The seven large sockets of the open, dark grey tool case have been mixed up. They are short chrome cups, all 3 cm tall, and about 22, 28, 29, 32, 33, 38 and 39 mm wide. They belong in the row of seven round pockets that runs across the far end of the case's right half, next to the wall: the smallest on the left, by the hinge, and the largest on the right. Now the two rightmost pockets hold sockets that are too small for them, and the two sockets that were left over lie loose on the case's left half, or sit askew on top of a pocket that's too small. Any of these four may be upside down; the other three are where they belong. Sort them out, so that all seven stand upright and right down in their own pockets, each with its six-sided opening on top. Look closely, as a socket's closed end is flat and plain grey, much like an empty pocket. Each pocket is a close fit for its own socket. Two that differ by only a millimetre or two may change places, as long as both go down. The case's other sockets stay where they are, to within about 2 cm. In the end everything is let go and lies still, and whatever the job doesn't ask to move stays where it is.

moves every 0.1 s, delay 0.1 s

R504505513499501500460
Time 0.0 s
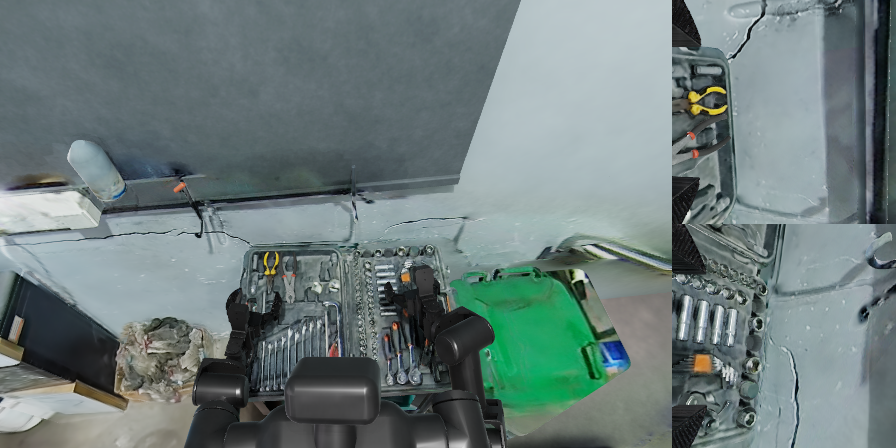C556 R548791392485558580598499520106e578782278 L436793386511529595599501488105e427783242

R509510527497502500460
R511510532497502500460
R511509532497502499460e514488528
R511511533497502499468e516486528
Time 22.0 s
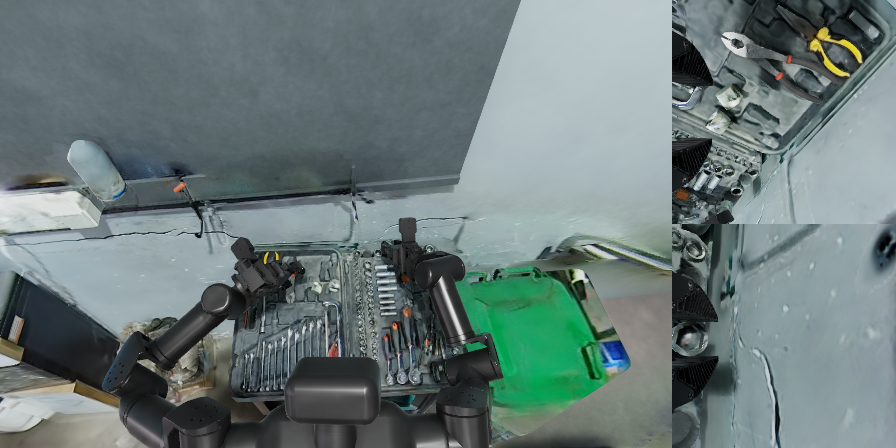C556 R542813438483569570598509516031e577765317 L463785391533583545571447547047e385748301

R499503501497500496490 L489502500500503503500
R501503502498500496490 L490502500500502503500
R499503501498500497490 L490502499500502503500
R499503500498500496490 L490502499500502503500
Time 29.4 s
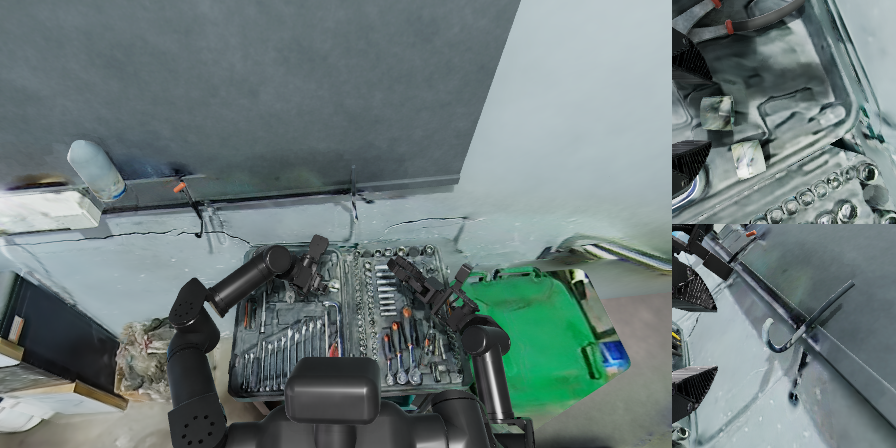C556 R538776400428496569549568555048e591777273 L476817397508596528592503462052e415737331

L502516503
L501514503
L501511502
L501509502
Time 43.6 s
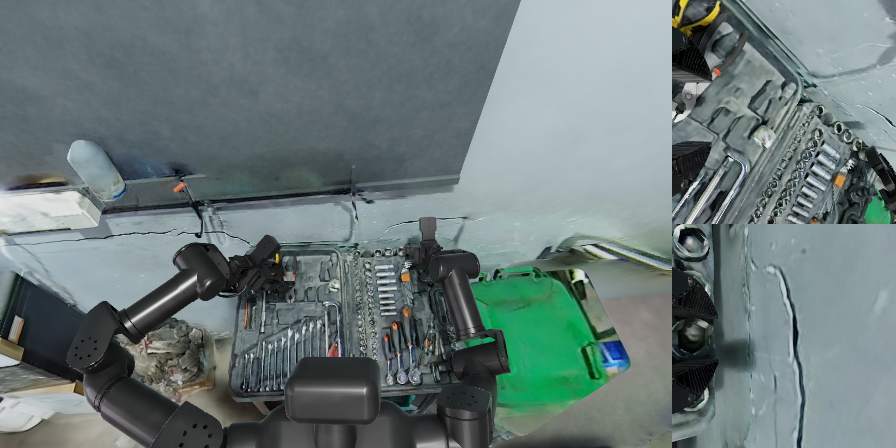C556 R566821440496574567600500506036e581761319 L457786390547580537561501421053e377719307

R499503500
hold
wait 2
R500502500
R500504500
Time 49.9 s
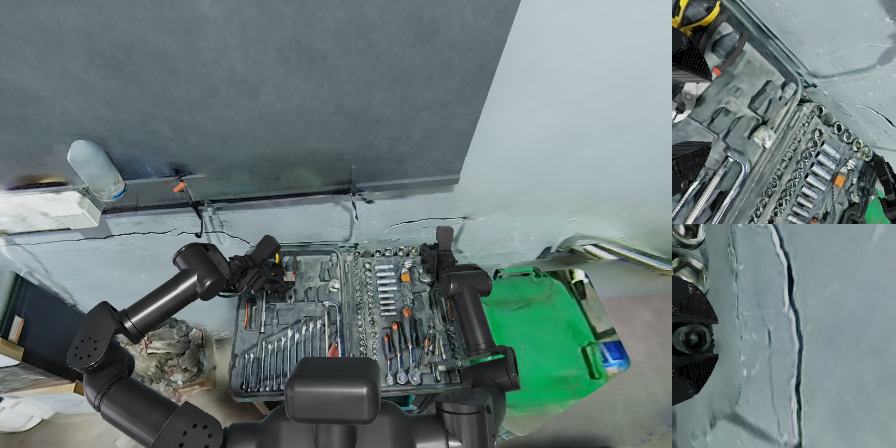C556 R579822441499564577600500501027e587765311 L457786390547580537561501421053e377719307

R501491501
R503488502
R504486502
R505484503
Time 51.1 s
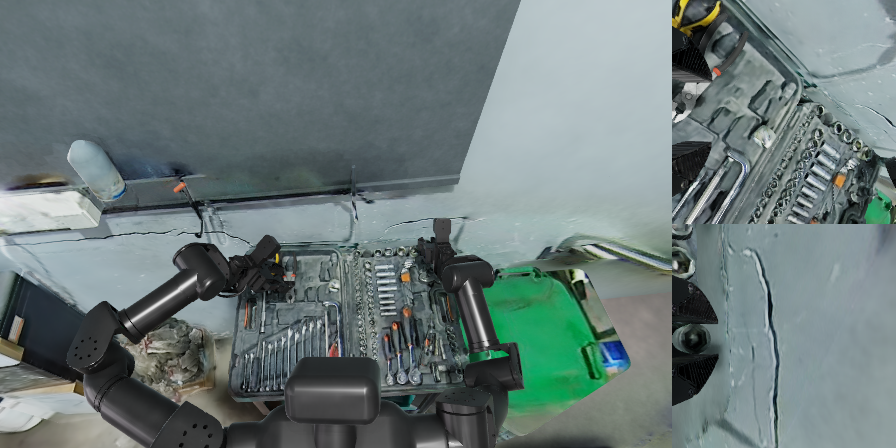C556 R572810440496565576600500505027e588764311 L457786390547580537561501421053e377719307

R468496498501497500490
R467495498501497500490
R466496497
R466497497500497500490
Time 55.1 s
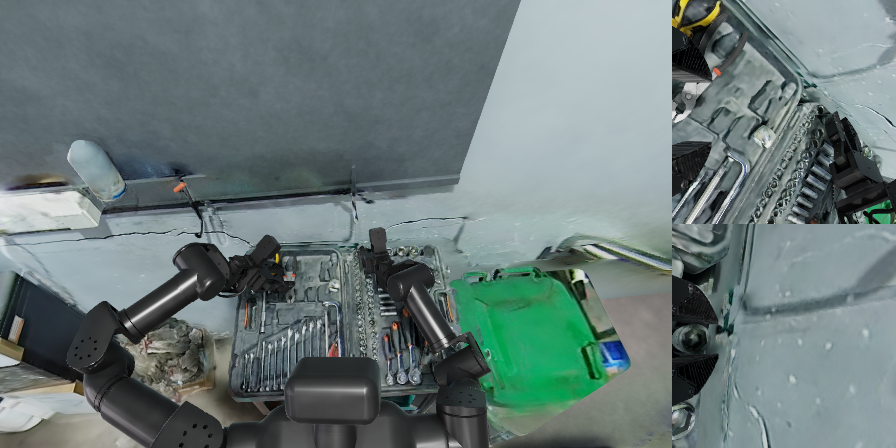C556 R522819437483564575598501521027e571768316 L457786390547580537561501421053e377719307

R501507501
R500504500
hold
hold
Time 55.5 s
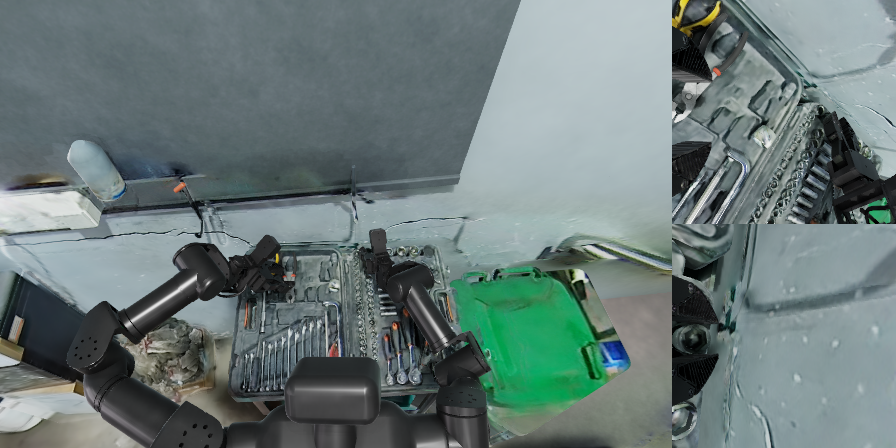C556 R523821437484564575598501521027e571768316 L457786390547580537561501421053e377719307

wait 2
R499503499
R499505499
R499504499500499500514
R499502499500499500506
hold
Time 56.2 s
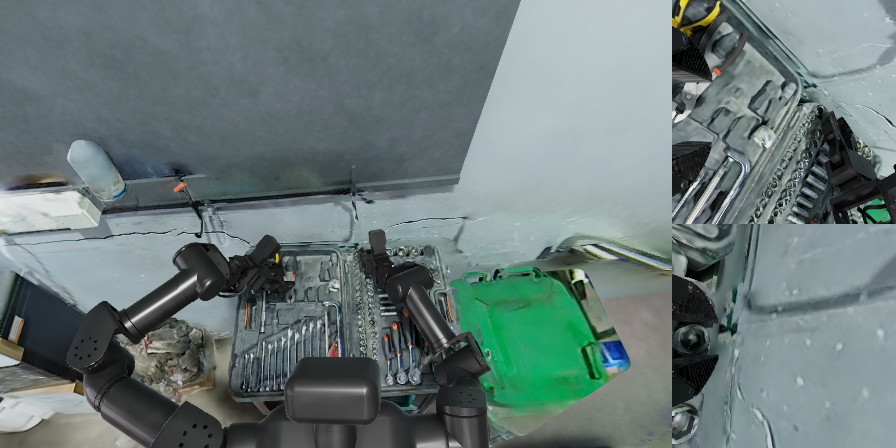C556 R522822437483564575598501522030e571768316 L457786390547580537561501421053e377719307

hold
hold
hold
R501496500 L508505503497496500500
R500492500 L516511506493492500500
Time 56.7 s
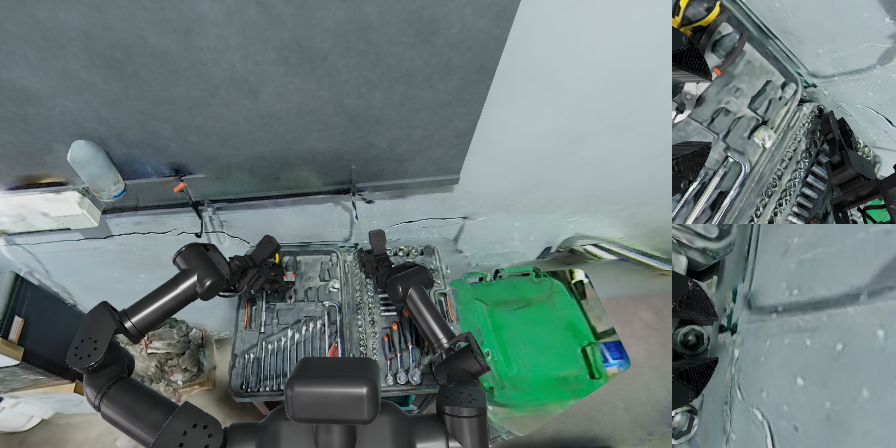C556 R522822437483564575598500522032e571768316 L457786391546581537562500422053e378719308

R500483501 L522514506492492499500
R501475502 L520514508493492499500
R503471497503499507518 L520514507493492500500
R505473491506498514518 L521514507493491500500
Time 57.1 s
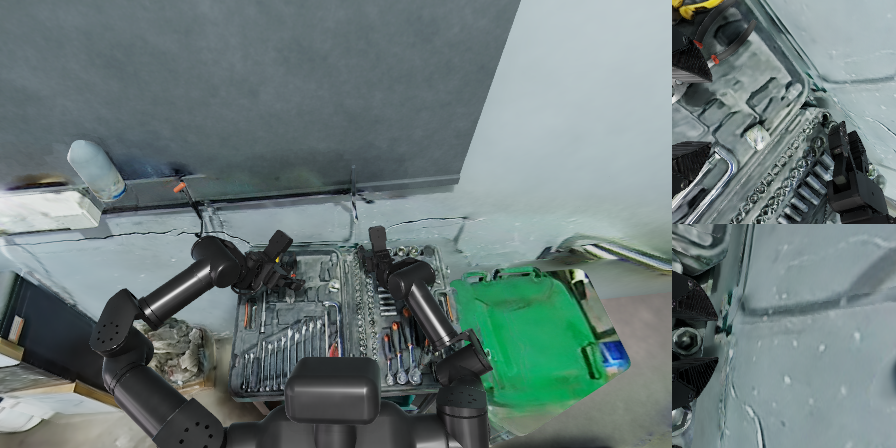C556 R522814437481563575597502523034e573768316 L465792393542584534572493431053e386721316

R512478483506498515514 L519513506493492500500
R513477478505498514506 L517513506493492500500
R510481483504498510500 L513510504496494500500
R510482483503498510500 L513510503496495500500
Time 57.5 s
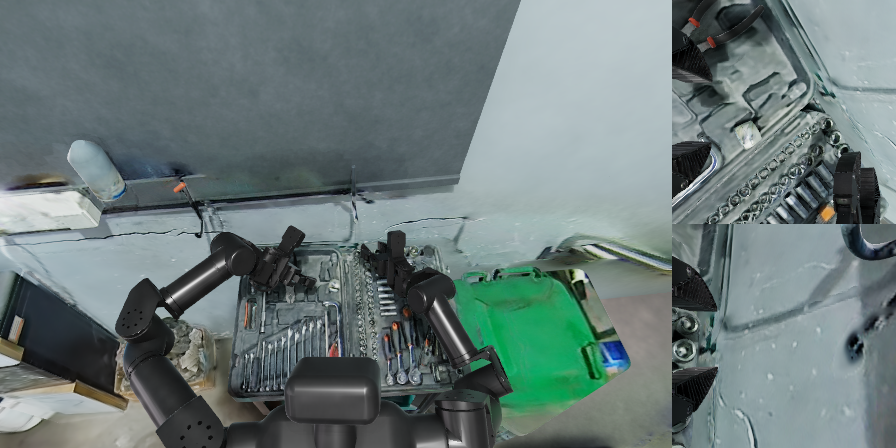C556 R525804430467551579594519527050e584770305 L472796396538587531579487441053e394724323

R510477479504497513500 L514512505495493500500
R512481483503498510500 L514510504496495500500
R512484482502498509500 L513511504495494500500
R510477479504497512500 L514511505495492501500
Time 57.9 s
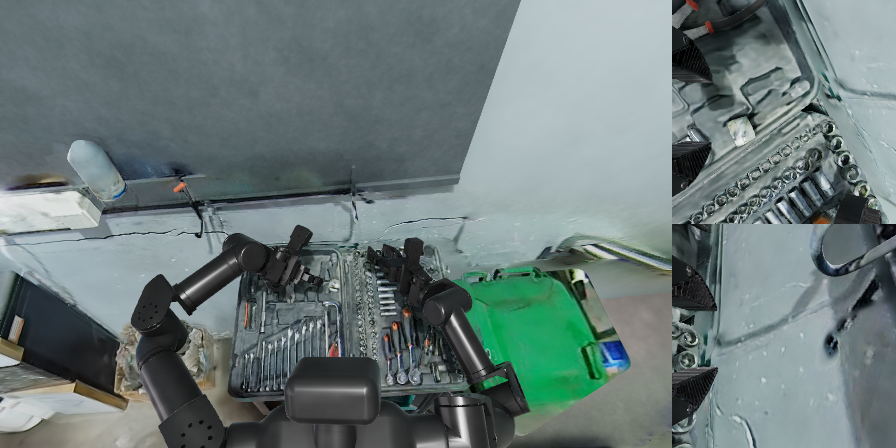C556 R528796423456541580589532532050e591771295 L477801397534589529584484449053e400726327

R512482483503498510500 L513510504496495500500
R511484481502497510500 L513511503496495500500
R511478478503496513500 L514512505495492501500e521511508
R512484483502498510500 L514510503496494500500e518511506
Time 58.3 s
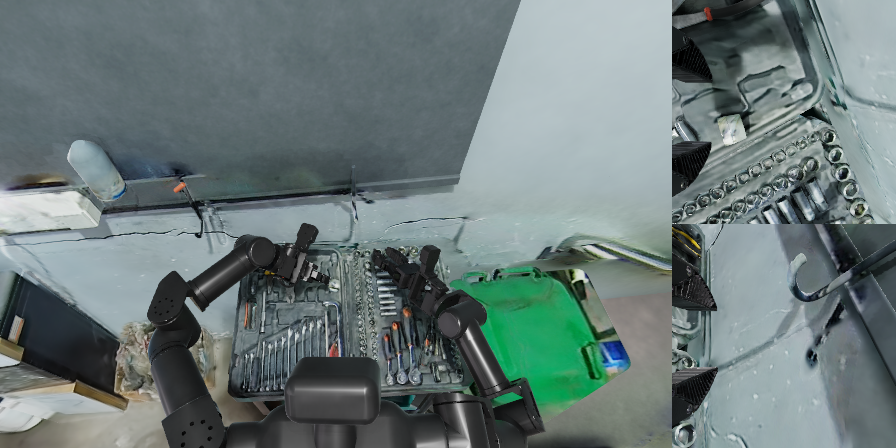C556 R531787415446528579580545539050e597771286 L481805399530591527589483459053e407729330

R512486483501497509500 L513510503496494500500
R510482481502496510500 L511510504496493500500
R513484483502497509500 L513510503497495500500
R507492489501498505500 L506507502498497500500
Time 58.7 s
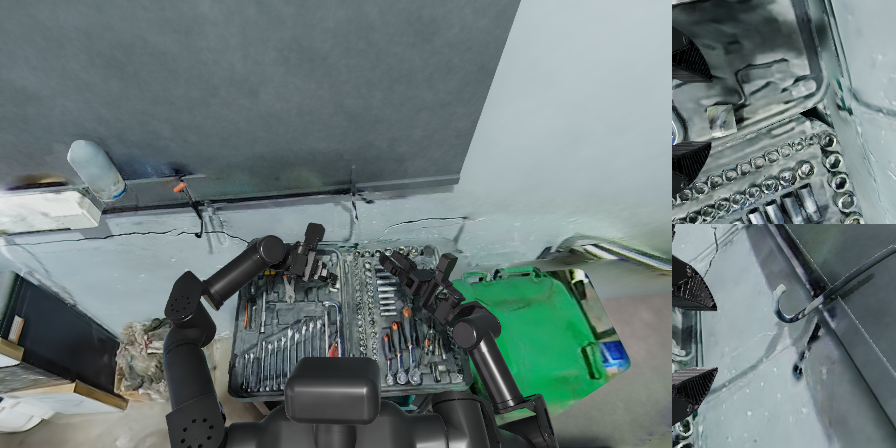C556 R534779407438517577571555545050e601769278 L486809401527593525593481468053e414732333

R507495492501498506500 L507507501498496500500
R505492490501497508500 L507508502497495501500
R508495491500498507500 L509508501497496501500
R506495493501498506500 L507506502498496500500
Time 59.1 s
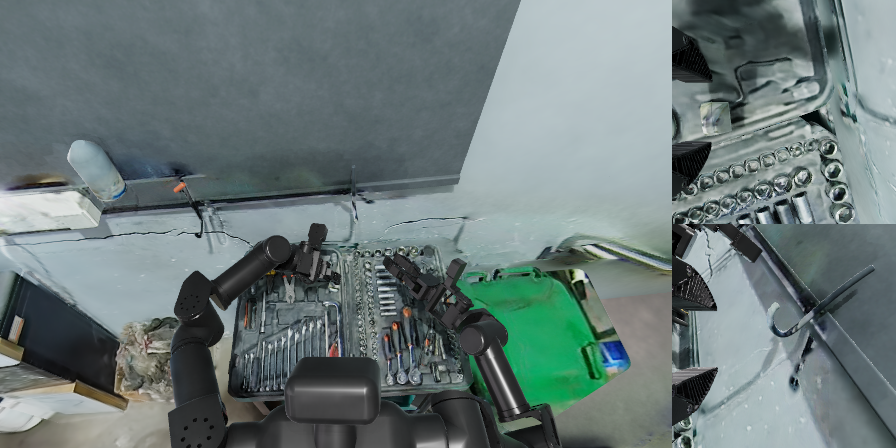C556 R536776402434509574563560549050e602769273 L488812402525594523595481474053e418733334

R505498496501499504500 L505505501498497500500
R503500498500498505500 L504505501498497500500
R501500499501497508500 L505505501498496500500
R502501501501497508500 L505507501497495501500
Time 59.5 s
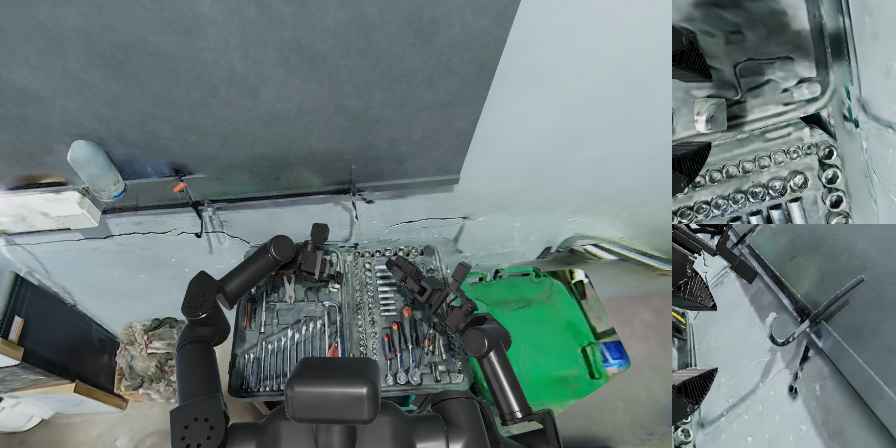C556 R537775400431503572557564552050e602769272 L490814402523595522596481480053e422734334

R501502500500496508500 L505507501497496501500
R501500501500498505500 L504504501499497500500
L502502500
L502501499
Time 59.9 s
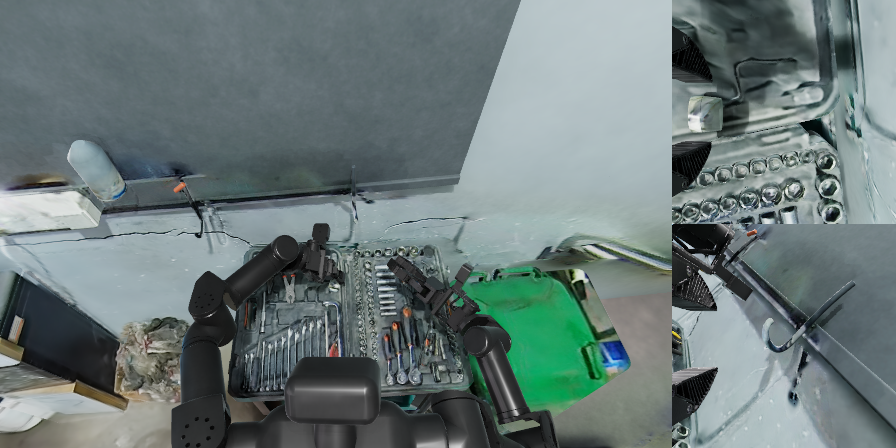C556 R538776400428497569549568555050e601770273 L491816403521596521597482485053e425735335

L501500499
L501499500
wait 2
L502505501
L504511502
L504516502
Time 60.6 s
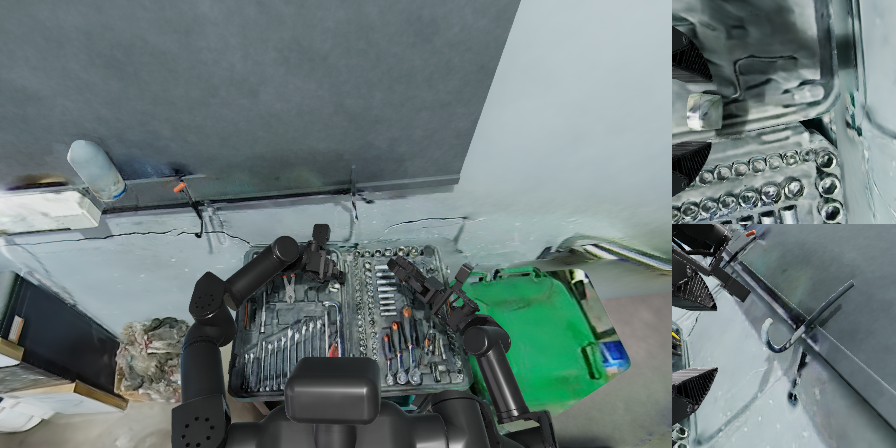C556 R538775400428496569549568555050e601770273 L491817403522595521597481486053e425736335

L503515502
L501512502
L501510501
L501509501
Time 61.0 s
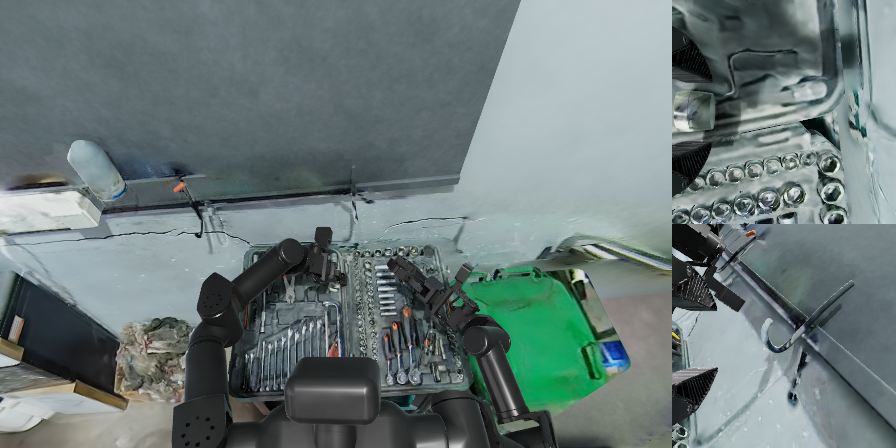C556 R538775400428496569549568555050e600770273 L492822404522595521597481486053e429737335

L502509501
L502508501
L501508501
L501506501
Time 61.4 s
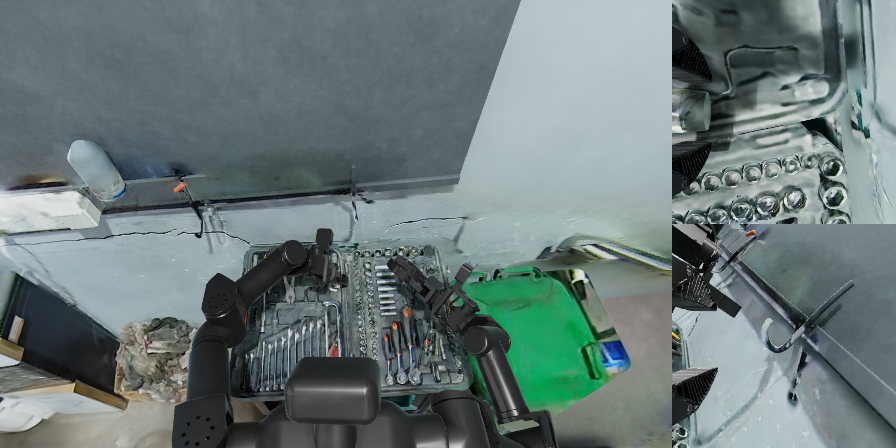C556 R538775400428496569549568555050e600770273 L493825405522595521597481486053e431737335

L500503500499501501474
L500501500500501500474
L500500501500500500480
L499500500500500500490
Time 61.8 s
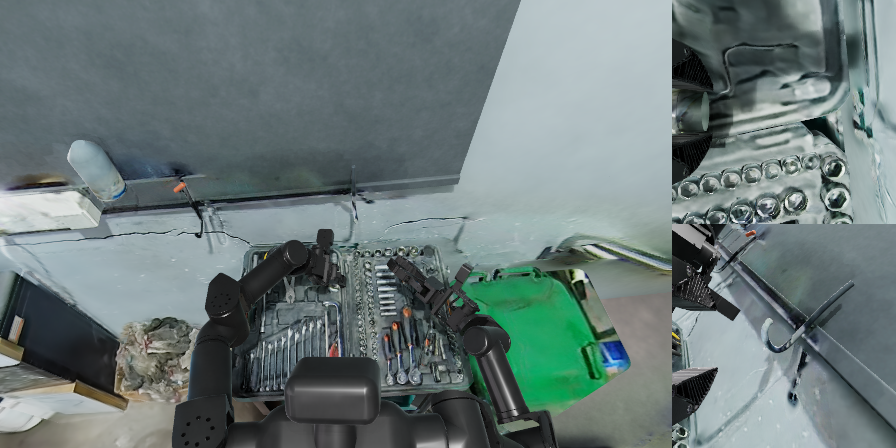C556 R538775400428496569549568555050e600770273 L493826405522596520597481485038e433737335

L500500500500500501490
L500500500500500500490
hold
hold
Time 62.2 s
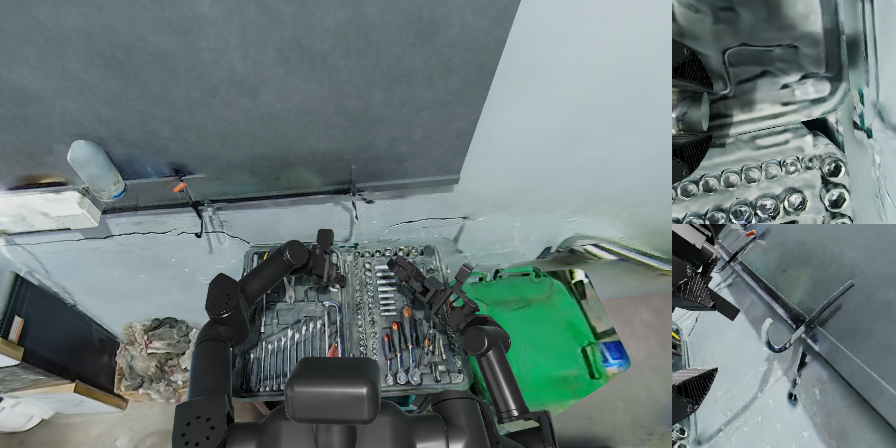C556 R538775400428496569549568555050e600770273 L494826405522596520597481485038e433737335

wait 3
R498501500 L499498501
R495502501 L499496501
R494503501 L500492501
R495503501 L502488501
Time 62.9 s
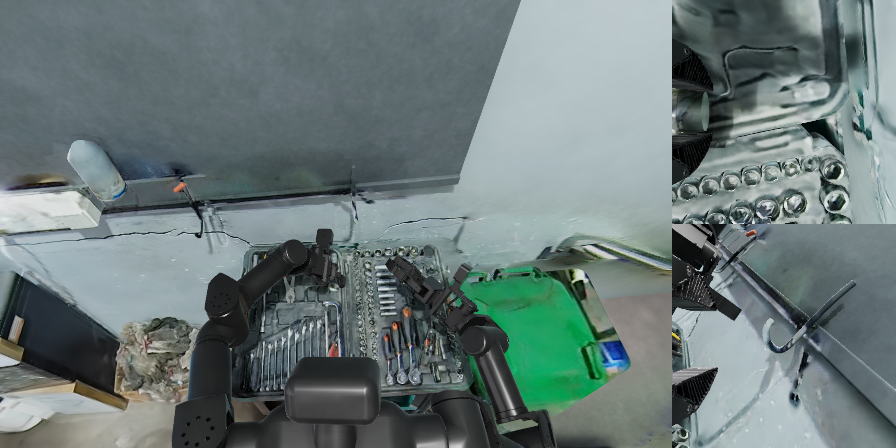C556 R536776401428496569549568555050e600771273 L493826405521596520597481486038e432737335

R495503501 L503483501
R495502502 L502479500
R495502502 L502483500501493498490
R495503501 L503489501502485496490
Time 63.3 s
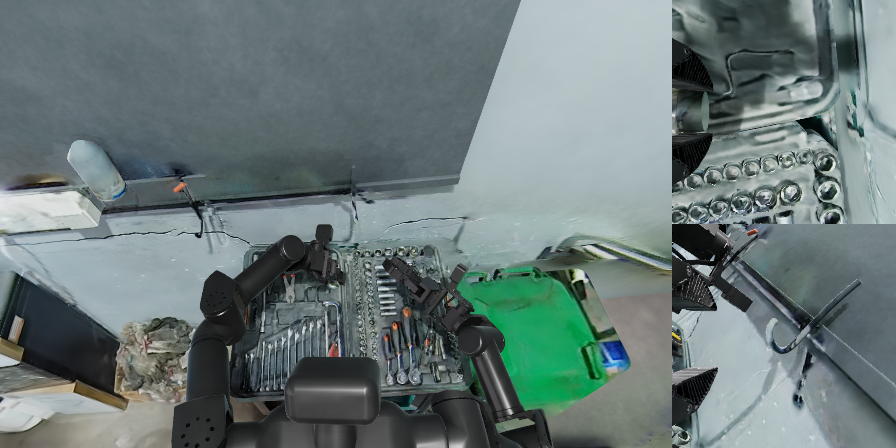C556 R534777401428496569549568555050e599771274 L493819405521596521598481488038e430736335

R495503501 L506493498502482494490
R495503501 L508491497502483493490
R495502502 L510489497502483492490
R495503501 L509489498502483492490
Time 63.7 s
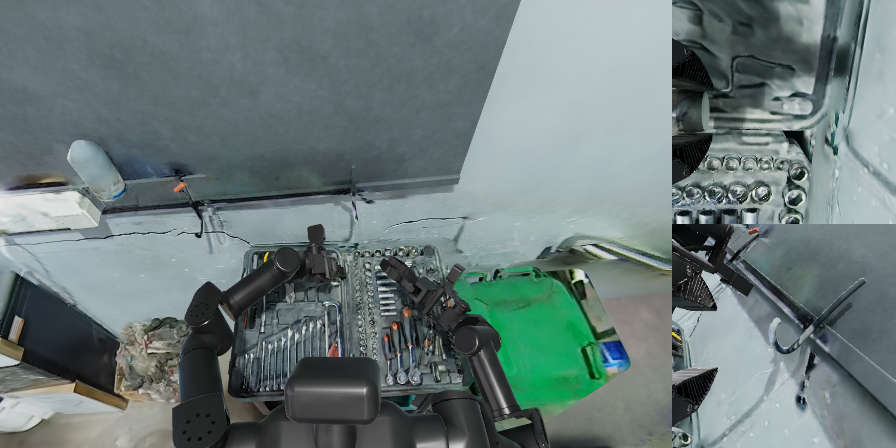C556 R532778402428496569549568555050e597772275 L493816406521593530596475512038e421743331

R495503501 L509489498502483492490
R495503501 L509488498502483492490
R495502501 L509488499502483492490
R495503502 L509488499502484492490
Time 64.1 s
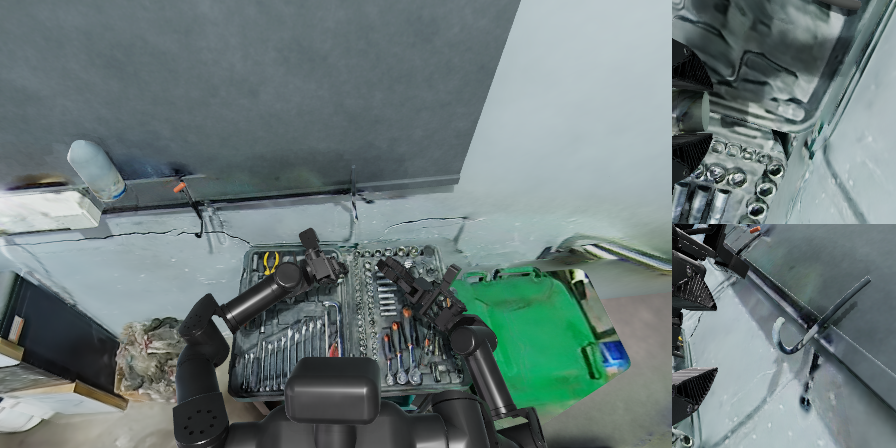C556 R530779402428496569549568555050e596773275 L496811406522590538586464536038e418750326

R495503502 L509488499502484491490
R495503501 L511488499502484490490
R495502501 L512488498502484490490
R495503501 L512488498502484490490
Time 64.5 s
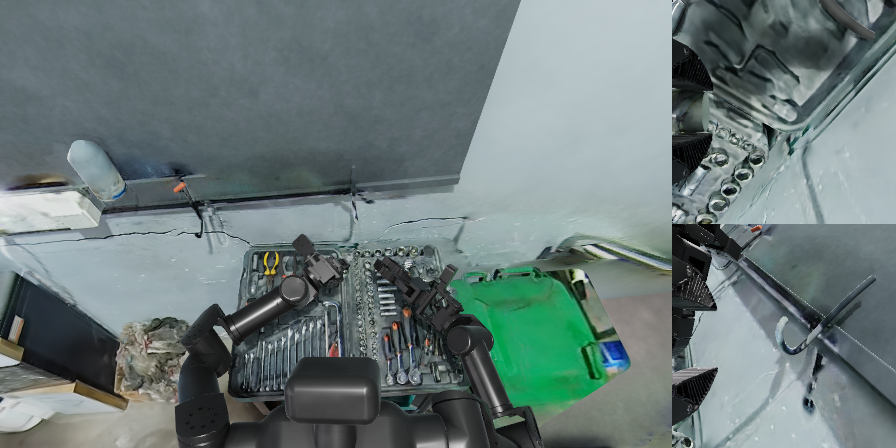C556 R528780403428496569549568555050e595774276 L498807407522586546570453554038e419756322

R495502501 L512488498502485490490
R495503501 L512488498502485489490
R495503502 L511489498502485488490
R495503502 L511489498502485488490
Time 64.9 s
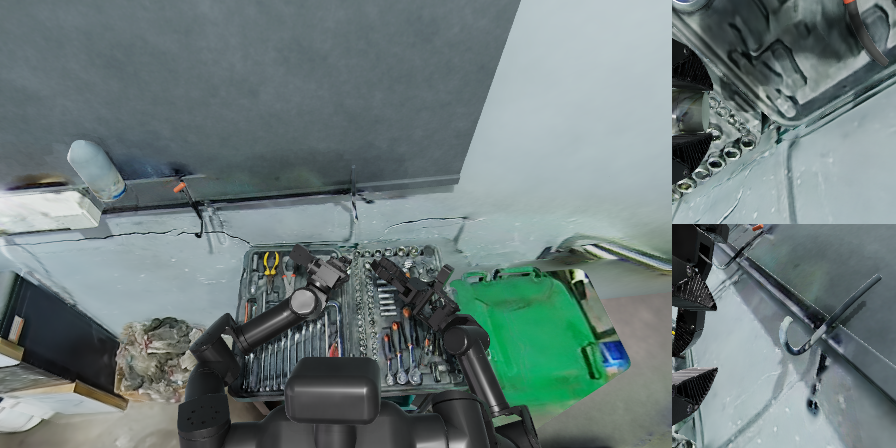C556 R526782403428496569549568555050e593775276 L501802407522581554547443567038e424762319

R495502501 L511489499502485488490
R495502501 L513488499502485488490
R495503501 L512489499502485488490e516505498
R496503501 L512490499503487488490e514503499
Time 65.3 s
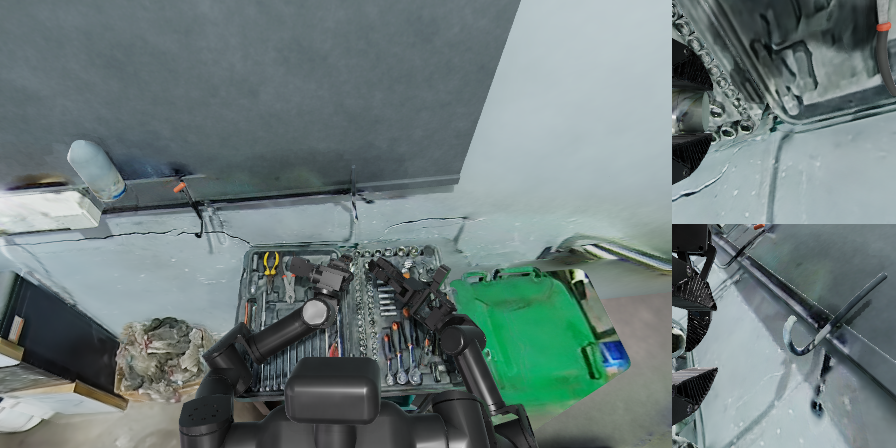C556 R524783403428496569549568555050e592776277 L504798407522576561521436574038e430767316

R497502501 L508493499502493493490
R497501501 L508495498501494493490
R497501501 L507493499502491491490
R497502501 L509494498502491491490
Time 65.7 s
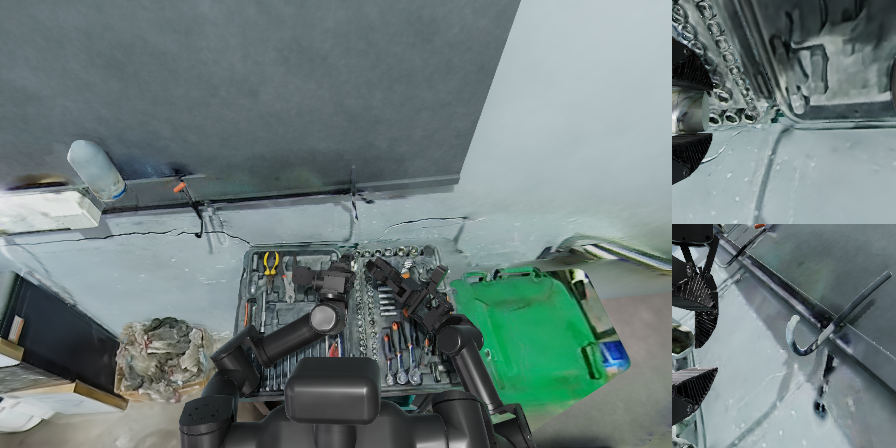C556 R522783404428496569549568555050e591776278 L506796407522572566502432574038e435768315

R497502501 L509494498502490490490e513503497
R496502501 L508494499502488488490e515504496
R497502501 L508495498501493492490
L506498498500499496490
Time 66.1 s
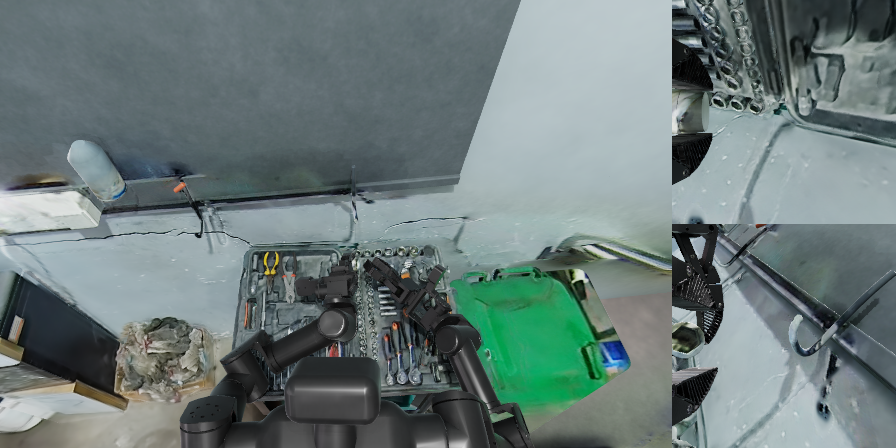C556 R521784404428496569549568555050e590777278 L508794407521568571482432571038e440770313

L501498500
L501498500
L502498500
L502498500
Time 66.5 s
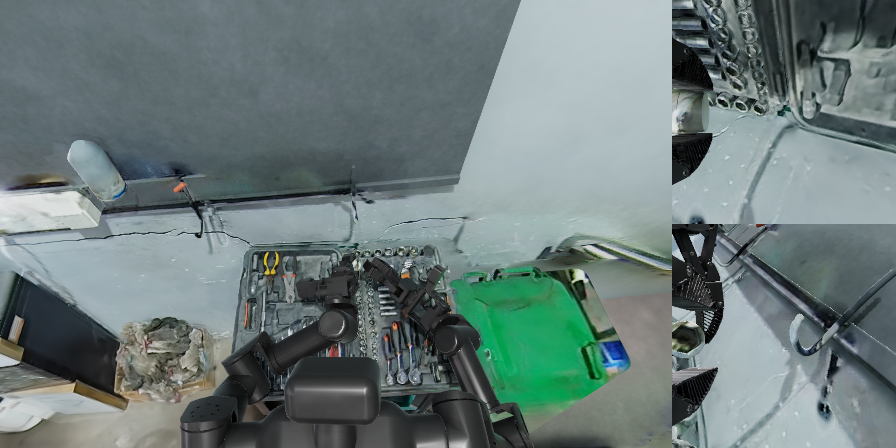C556 R521784404428496569549568555050e590777278 L509794407522567571480432571038e441771312

L502498500
L502498500
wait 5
R494503501
R490505502
R488506501
R491505502
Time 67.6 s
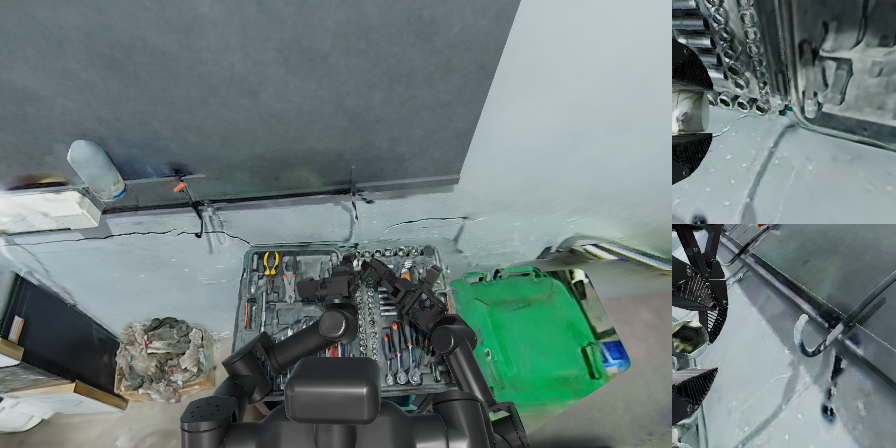C556 R518786405428496569549568555050e588778279 L509794407522567571480432571038e441771312

R494504501
R495503502
R494504502
R493504501
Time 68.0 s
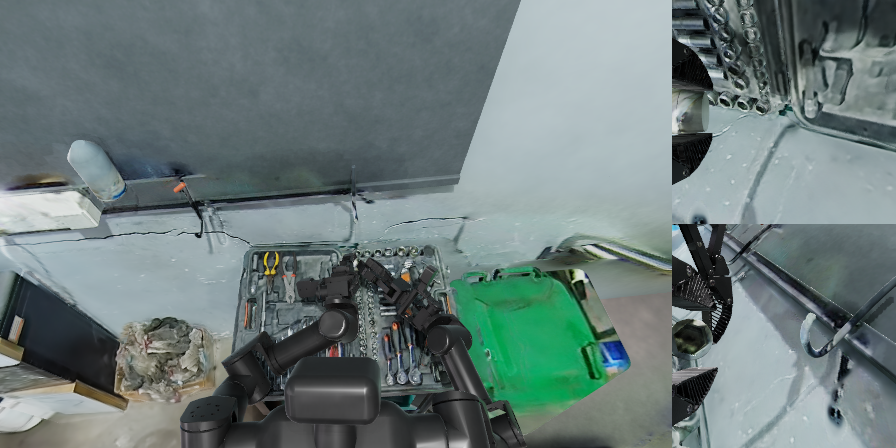C556 R515787405428496569549568555050e586778280 L509794407522567571480432571038e441771312

R494504501
R497502501500500499477
R499500501500500499477
R500500500500500500483
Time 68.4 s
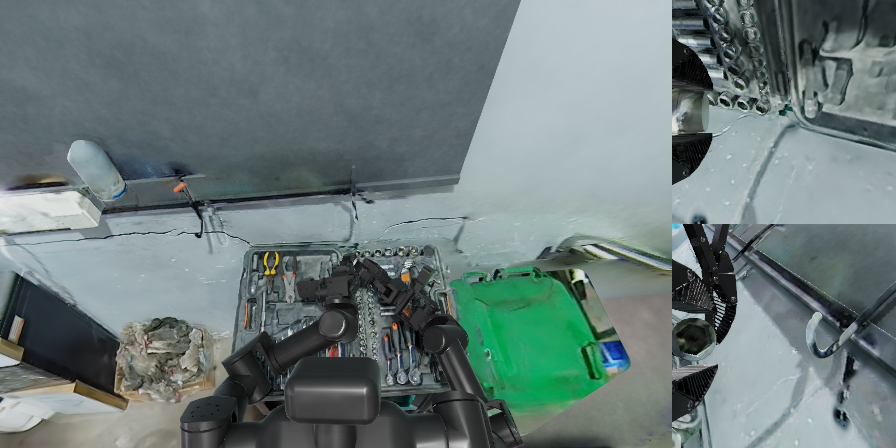C556 R514788406428496569549568555041e585779280 L509794407522567571480432571038e441771312

R500500500500500500491
R500501500500500500491
R500501500500500500491
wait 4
L500501500500500500519
L500501500500500500519
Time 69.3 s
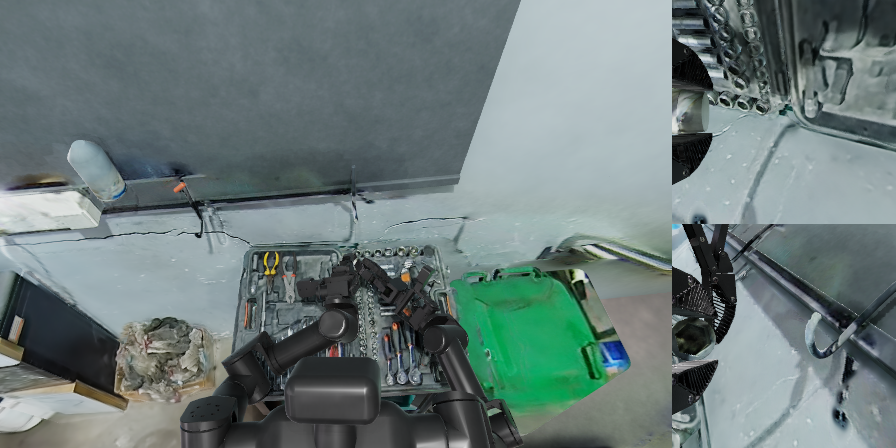C556 R514788406428496569549568555037e585779280 L509793407522567571480432571039e441771312

L499501500500500500515
R500498500 L499501499500499501506
R500498500 L499502499
R500498500
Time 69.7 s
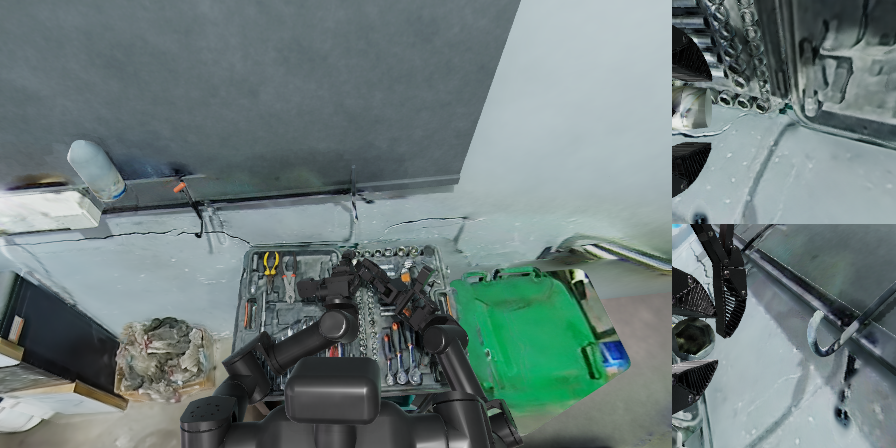C556 R514789406428497569549568555037e585779280 L509793407522567571480432570055e441771312

hold
hold
R501500501 L498497497
R501501502 L497493493
R502504505 L496486487
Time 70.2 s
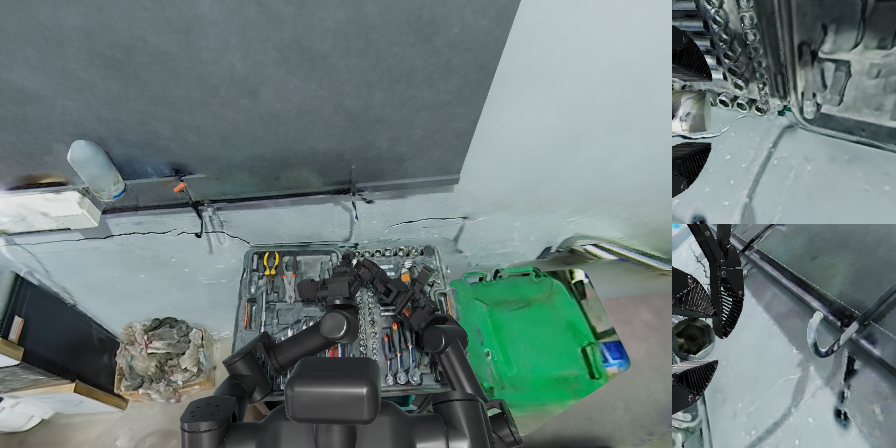C556 R514789406428497569549568555037e585779281 L509793406521567571480432571055e441770312

R502505508 L495483483
R510508512498504494490 L495485486
R517510515496507488490 L494488490
R526507517496507486490 L488492492
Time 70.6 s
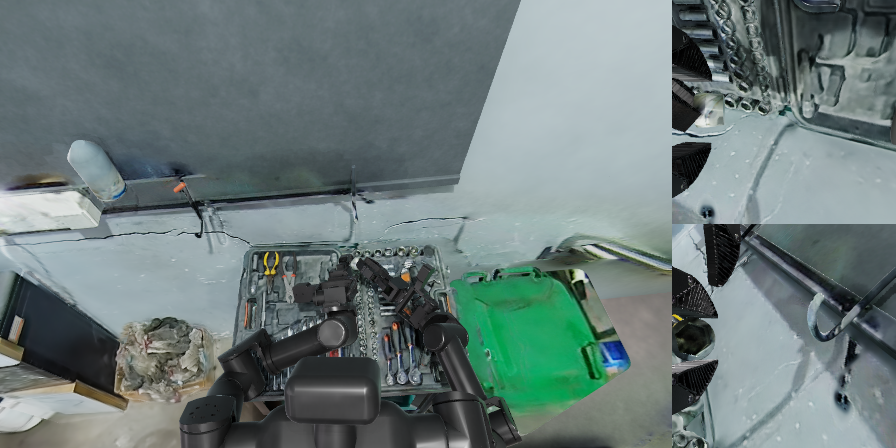C556 R516792410431503572555567550037e585779282 L506788400521567571480432571055e437769313

R531506518496507487490 L485493492
R526504515497505490490 L486496494
R525504515497504491490 L485496494
R530506517496505489490 L480497493
